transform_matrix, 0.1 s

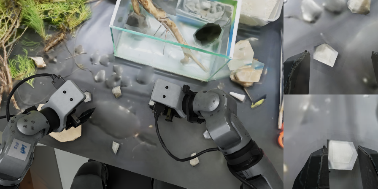R 257 -64 28, 16 63 -76, 96 -29 -3, 23. L 254 102 47, 46 -53 -72, -74 -67 2, 49. Camera 149 7 713, 18 -6 -98, 0 -100 6
right matrix: 0.239 0.957 0.161 0.257 0.725 -0.287 0.626 -0.064 0.646 -0.033 -0.763 0.028; gripper: 0.023
left matrix: 0.494 -0.738 0.460 0.254 -0.518 -0.675 -0.526 0.102 0.699 0.021 -0.715 0.047; gripper: 0.049

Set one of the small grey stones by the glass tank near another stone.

right matrix: 0.225 0.958 0.177 0.261 0.727 -0.286 0.625 -0.058 0.649 -0.013 -0.761 0.031; gripper: 0.000
left matrix: 0.487 -0.733 0.475 0.263 -0.520 -0.680 -0.518 0.102 0.702 0.005 -0.712 0.048; gripper: 0.048
